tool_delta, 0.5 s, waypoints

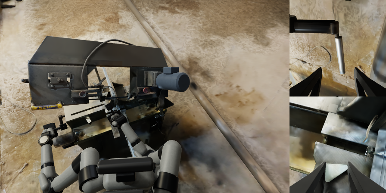R -227 1141 567, -39 77 50, 79 0 61, 31. L -655 1178 466, -25 88 41, 33 47 -82, 47. Camera 1725, 1 84 55, 100 -1 0

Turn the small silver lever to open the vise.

R500497499500500500513 L500502501499500500501
